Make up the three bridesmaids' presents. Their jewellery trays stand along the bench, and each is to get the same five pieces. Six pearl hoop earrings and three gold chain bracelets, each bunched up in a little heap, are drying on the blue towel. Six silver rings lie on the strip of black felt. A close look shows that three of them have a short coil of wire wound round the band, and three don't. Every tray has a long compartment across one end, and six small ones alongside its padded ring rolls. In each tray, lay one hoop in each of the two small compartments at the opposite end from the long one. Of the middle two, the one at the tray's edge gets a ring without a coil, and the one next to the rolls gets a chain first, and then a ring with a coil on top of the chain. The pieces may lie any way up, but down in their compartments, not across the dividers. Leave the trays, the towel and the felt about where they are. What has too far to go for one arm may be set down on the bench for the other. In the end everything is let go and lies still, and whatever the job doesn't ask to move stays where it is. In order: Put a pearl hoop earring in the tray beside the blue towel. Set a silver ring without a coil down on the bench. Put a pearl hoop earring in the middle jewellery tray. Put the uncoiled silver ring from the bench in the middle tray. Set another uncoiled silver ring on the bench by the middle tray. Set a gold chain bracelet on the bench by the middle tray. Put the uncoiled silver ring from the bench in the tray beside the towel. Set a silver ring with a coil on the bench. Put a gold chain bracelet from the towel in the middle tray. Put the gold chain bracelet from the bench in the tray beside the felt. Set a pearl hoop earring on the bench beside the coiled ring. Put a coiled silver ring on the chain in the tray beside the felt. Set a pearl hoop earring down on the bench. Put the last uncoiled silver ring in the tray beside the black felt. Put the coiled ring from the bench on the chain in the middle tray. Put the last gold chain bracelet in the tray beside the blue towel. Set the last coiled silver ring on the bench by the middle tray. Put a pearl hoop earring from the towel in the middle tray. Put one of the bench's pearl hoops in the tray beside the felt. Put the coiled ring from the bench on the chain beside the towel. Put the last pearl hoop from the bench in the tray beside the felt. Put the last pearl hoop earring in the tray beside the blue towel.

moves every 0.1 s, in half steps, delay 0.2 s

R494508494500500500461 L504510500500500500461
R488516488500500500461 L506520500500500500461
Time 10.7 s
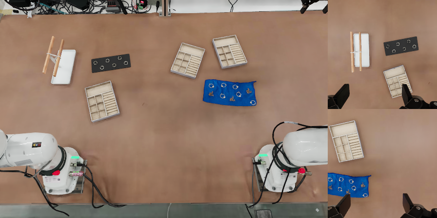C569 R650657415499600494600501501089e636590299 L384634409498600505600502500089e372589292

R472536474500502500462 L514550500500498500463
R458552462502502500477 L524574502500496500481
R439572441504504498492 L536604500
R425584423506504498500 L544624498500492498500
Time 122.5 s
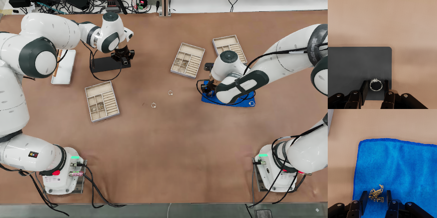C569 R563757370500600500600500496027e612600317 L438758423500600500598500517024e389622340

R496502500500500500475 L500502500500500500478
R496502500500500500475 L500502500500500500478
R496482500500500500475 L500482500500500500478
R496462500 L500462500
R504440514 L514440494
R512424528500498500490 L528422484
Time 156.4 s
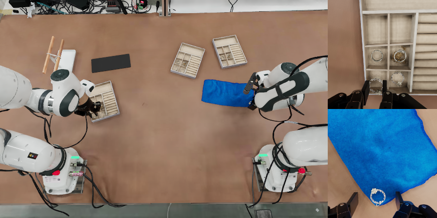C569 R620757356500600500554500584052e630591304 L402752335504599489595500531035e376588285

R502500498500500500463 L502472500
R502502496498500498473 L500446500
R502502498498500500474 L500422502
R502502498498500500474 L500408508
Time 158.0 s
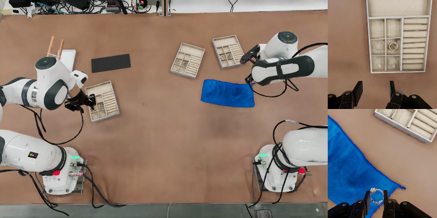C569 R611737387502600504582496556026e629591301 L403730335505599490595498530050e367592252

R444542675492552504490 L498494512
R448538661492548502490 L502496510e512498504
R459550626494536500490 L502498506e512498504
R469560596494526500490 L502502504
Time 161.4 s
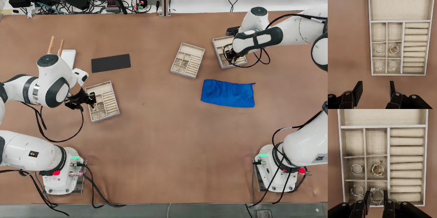C569 R599751423500600500598500519026e627609335 L402730337503599490595501532050e369591254

hold
R500500502500500500524
R500500502500500500524
R500500502500500500524
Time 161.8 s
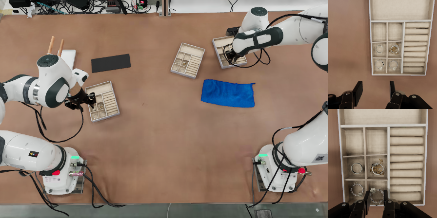C569 R599751423500600499598500519026e627609335 L402730337503599490595501532050e369591254

R500500502500500500517
R500472502500500500505
R500444502
R500422498
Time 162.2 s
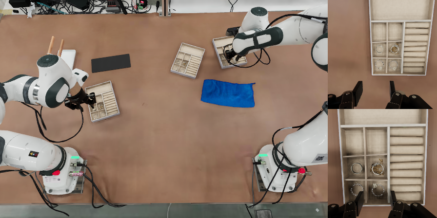C569 R599751423500600499598500519050e627608334 L402730337503599490595501532050e369591254

R498410494
R496414486
R494424478
R494440470
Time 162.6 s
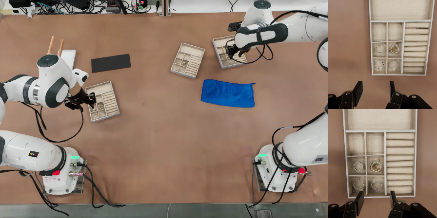C569 R600739424503600500598497520050e627604329 L402730337503599490595501532050e369591254

R494452468498500506500
R494468470498500508500
R492478476498500508500
R492490482498500508500
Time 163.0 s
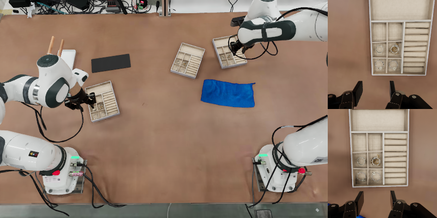C569 R601730421504600500598496520050e627600323 L402730337503599490595501532050e369591254

R490496488498500508500
R488500492498500508500
R488502494498500508500
R488502494498500508500
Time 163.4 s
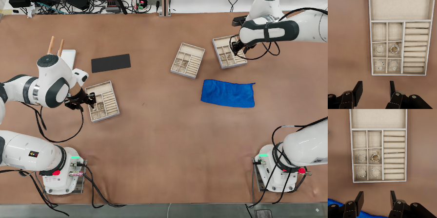C569 R602728419504600500598496520050e628598321 L402730337503599490595501532050e369591254

R488500496498500508500
R490500498500498508500
R494500500
hold
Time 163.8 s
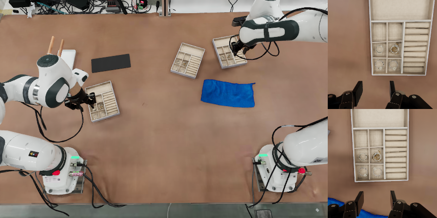C569 R601729419502600499598498519050e628598321 L402730337503599490595501532050e369591254

hold
hold
hold
hold
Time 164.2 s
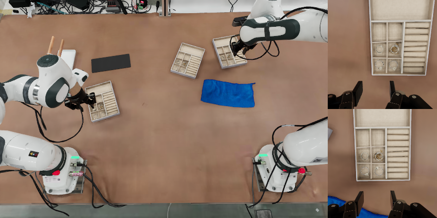C569 R600729418500600499598500520050e628598321 L402730337503599490595501532050e369591254

hold
hold
hold
hold
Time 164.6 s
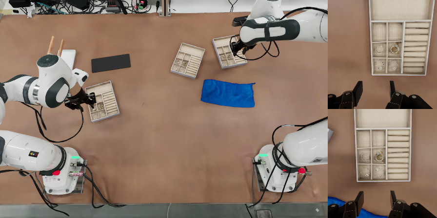C569 R600729419500600500598500520050e628598320 L402730337503599490595501532050e369591254

hold
hold
hold
hold
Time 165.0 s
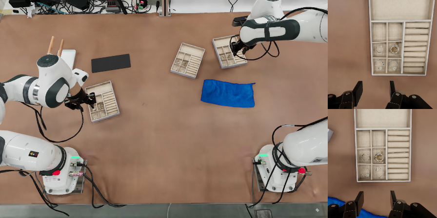C569 R600729419500600500598500520050e628598320 L402730337503599490595501532050e369591254

hold
hold
hold
hold
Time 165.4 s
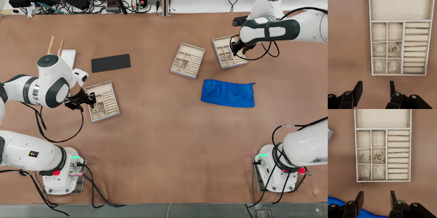C569 R600729419500600500598500520050e628598320 L402730337503599490595501532050e369591254

hold
hold
hold
hold
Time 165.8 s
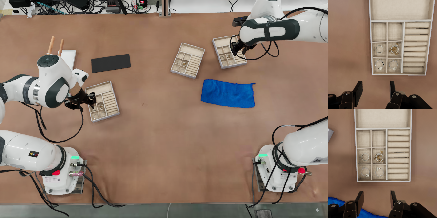C569 R600729419500600500598500520050e628598320 L402730337503599490595501532050e369591254

done
